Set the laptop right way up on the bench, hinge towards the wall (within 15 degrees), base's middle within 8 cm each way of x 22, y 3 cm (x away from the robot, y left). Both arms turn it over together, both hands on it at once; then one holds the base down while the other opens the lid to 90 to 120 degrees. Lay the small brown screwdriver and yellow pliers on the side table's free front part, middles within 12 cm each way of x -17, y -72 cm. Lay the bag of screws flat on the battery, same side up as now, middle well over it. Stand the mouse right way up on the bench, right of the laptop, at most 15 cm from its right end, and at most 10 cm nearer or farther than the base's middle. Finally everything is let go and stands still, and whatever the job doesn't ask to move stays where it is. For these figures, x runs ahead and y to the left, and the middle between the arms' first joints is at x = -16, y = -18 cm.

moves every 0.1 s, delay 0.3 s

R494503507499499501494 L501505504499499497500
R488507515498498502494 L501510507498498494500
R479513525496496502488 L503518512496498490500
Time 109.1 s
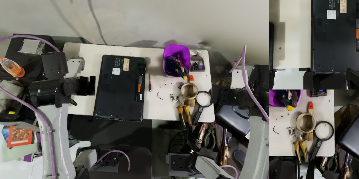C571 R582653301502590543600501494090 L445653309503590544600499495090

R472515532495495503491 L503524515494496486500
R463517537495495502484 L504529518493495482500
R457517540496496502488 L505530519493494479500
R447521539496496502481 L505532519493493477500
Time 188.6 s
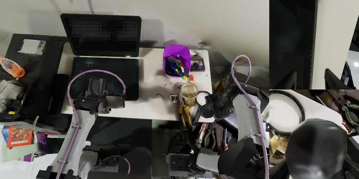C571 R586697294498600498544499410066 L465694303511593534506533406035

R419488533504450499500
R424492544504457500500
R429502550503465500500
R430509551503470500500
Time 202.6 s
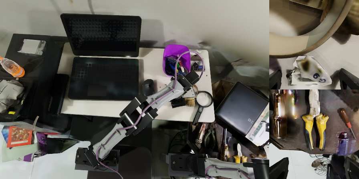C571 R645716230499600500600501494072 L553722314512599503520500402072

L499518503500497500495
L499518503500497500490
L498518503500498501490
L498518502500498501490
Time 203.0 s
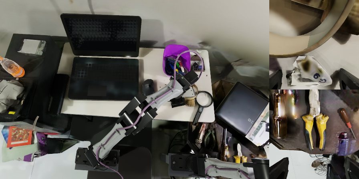C571 R645716230499600500600501494072 L553722314514599502521499402069

L497518502500498501490
L497518502500498501490
L496518502500498502490
L496517501500498502490
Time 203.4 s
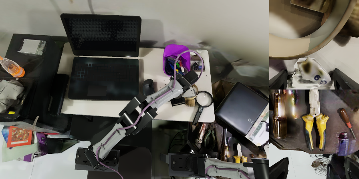C571 R645716230499600500600501494072 L554722314515599502521499402055

L496517501500498502495
L495518501499498502490
L495518500499498502490
L495518500499498503495
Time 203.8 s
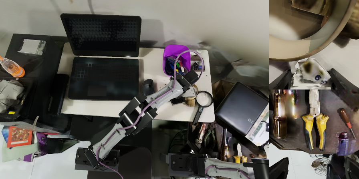C571 R645716230499600500600501494072 L554721315516599502521499402047

L494519499499498503490
L494519499499498503495
L494519499499498503495
L493520499498498503490
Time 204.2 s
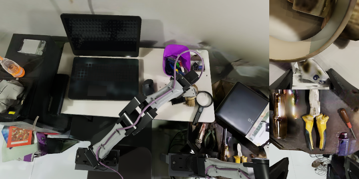C571 R645716230499600500600501494072 L554721315516599503521499402045

L493520499498498503495
L493520500498498503490
L492521500498498503490
L492520500498498503490
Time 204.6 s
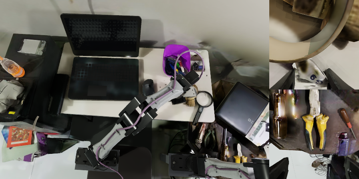C571 R645716230499600500600501494072 L555721315516599503521500402038

L492521500498498504490
L491521500498498504490
L491521499498498504490
L491521499498498504490
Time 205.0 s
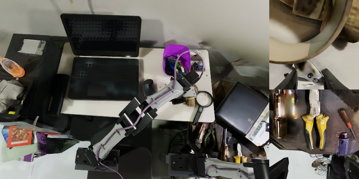C571 R645716230499600500600501494072 L555721315517599503521500402032

L491521499498498504495
L491521499498498504495
L491521499497498504495
L491522499497498504505
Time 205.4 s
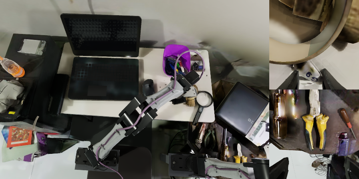C571 R645716230499600500600501494072 L555721315517598504521500402028

L500500500500500500500
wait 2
L499502500
L499502500500500500505
L498501500500500500514
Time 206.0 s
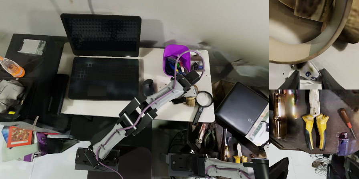C571 R645716230499600500600501494072 L555720315517598504521501402026

L498500500500500500514
L496495501499499501532
L495489502499498502523
L493485504498497503532
L492481507498496502521
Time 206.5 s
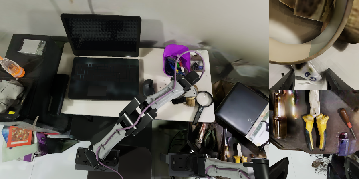C571 R645716230499600500600501494072 L555721315517598504521501402044

L492484507498496502511
L492488506499496502500
L495492503
L498494501
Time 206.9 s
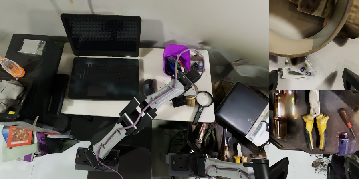C571 R645716230499600500600501494072 L554718316514599503522500402081

L500493502
L501492502
L502492503
L502493503
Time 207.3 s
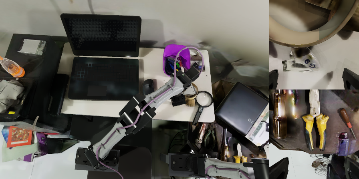C571 R645716230499600500600501494072 L552718316512599502524499403081

L502494503
L500496501
L500497501
hold
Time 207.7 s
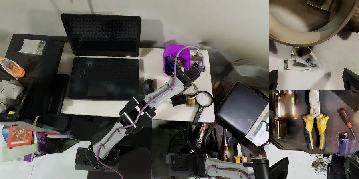C571 R645716230499600500600501494072 L552717316512599502525499403081

hold
hold
hold
hold
hold
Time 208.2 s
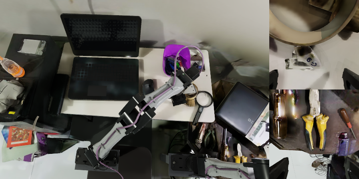C571 R645716230499600500600501494072 L552716317512599502525499403081

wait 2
L501501502500503498508
L501502504500506497508
L501506504500506497505
L501511503500506497500
L502516499500505498500
L502519497499505498500
L502519497499504499500
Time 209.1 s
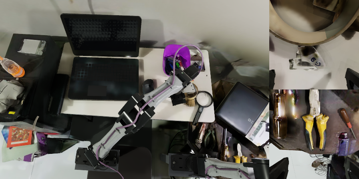C571 R645716230499600500600501494072 L552716318514599503523499403089

L503519497500503499500
L502519497
L500521496
L500519496
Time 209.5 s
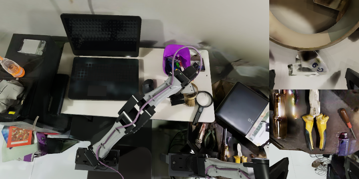C571 R645716230499600500600501494072 L552719318515599503521499402089

L501518496
L500516496
L500516496
L500516496
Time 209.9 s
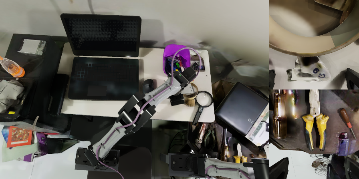C571 R645716230499600500600501494072 L552721319516599503521500402089

L500517496
L500516496
L500516496
L499516498
L499516498
L499515498
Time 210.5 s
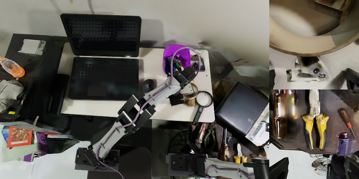C571 R645716230499600500600501494072 L552722319517599502521499402089

L498515498
L499515498
L499515498
L499515498
L499515498
L499515498
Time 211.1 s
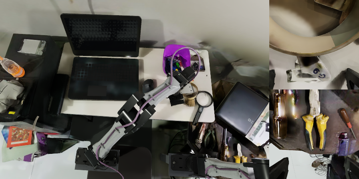C571 R645716230499600500600501494072 L552722319517598502521499402089

L500508498500500501500
L502501498
L506500498500497501500
L510498498500495500500
L511499498500495500500
L509501497499495500500
L505503497499496501500
L503504497499497501500
L502504497499498501495
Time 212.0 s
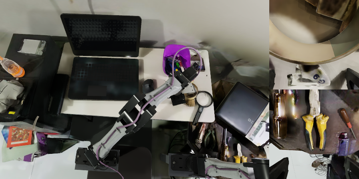C571 R645716230499600500600501494072 L554721319518598504523500403089

L502504497499499501495
L502504497499499501492
L501504498500499501492
L501504498500499501492
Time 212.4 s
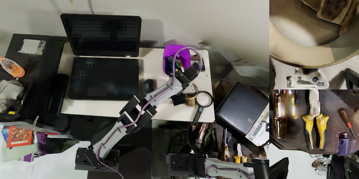C571 R645716230499600500600501494072 L555721319518598504525499403086

L501504499500499501492
L501504500500499501492
L500504501500500501492
L500503501500500501492
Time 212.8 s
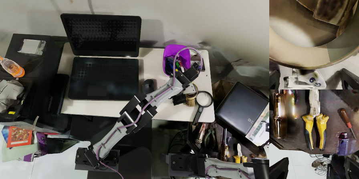C571 R645716230499600500600501494072 L555721318518598503526498403074

L499503501500500501492
L498504500500500501492
L497503500500500501492
L497503500500500501492
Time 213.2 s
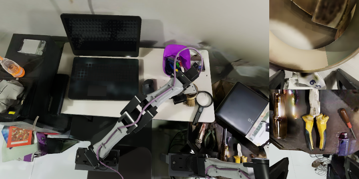C571 R645716230499600500600501494072 L556721318518598503526498403063

L497503500500500501492
L497504500500500501492
L496503500500500501492
L496503500500500501492
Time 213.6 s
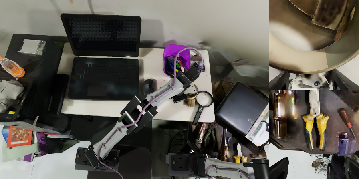C571 R645716230499600500600501494072 L556721318518598503526498403053

L497503499500500501492
L497503499500500501492
L497504499500500501492
L496504499500500501492
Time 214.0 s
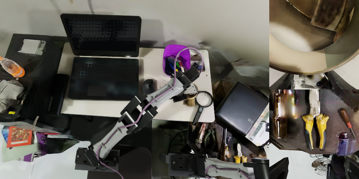C571 R645716230499600500600501494072 L557721318519598503526498403041

L496504498499500501492
L495504498499500502492
L495504498498500502492
L494505497498500502492
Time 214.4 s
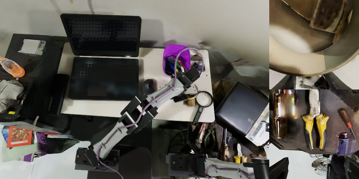C571 R645716230499600500600501494072 L557721318519598504526499403035

L494505497498500502492
L493506497497500502492
L493506497497500502492
L493506497497500502492
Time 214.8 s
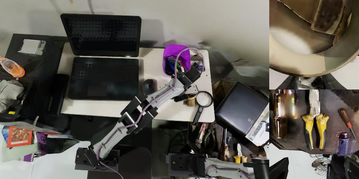C571 R645716230499600500600501494072 L558721319519598505525500403028

L493506497497500502492
L493506496497500503492
L492506497497500503492
L492507497497500503493
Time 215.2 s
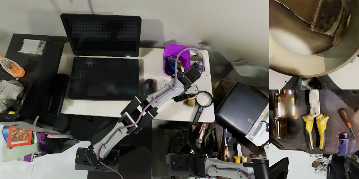C571 R645716230499600500600501494072 L558721319520598505525500403020

L491507496497500503494
L492506496497500503495
L492506496497500503495
L492506497497500503495
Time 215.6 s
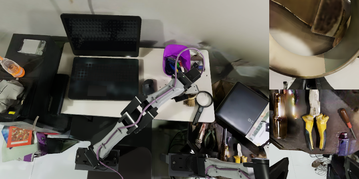C571 R645716230499600500600501494072 L558721319520598506525501403010

L491506497498500503500
L491506497498500503500
L491506497497499503500
L491506497497499503500
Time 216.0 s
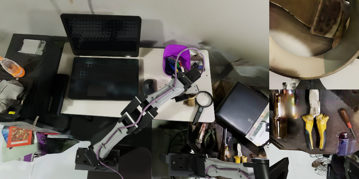C571 R645716230499600500600501494072 L559721319521598506525500403000

L491506497498499503506
L491506497498500503500
L491506497498500503500
L491506497498500504500
L491506497498500504500
L491506497498499503500
L491506497498499503500
L491506496498500504500
L491506497497500504500
L491506497497500504500
L491506497498500504500
L491506497497499504500
